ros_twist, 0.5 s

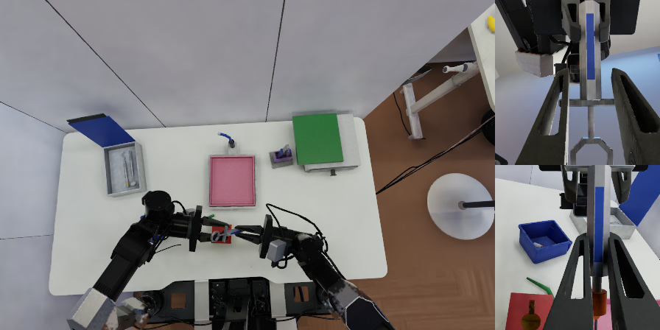R 253 -27 246, 23 97 8, 93 -24 29, 14. L 256 14 271, -18 -96 -21, 93 -24 29, 30. Camera 286 -58 960, 20 0 -98, -5 -100 -1

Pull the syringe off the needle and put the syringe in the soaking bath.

right_twist: {linear: {x: 0.000, y: 0.000, z: 0.000}, angular: {x: 0.00, y: 0.00, z: 0.00}}
right_gripper: {position: 0.000}
left_twist: {linear: {x: -0.003, y: -0.019, z: -0.004}, angular: {x: -0.01, y: -0.01, z: 0.00}}
left_gripper: {position: 0.000}
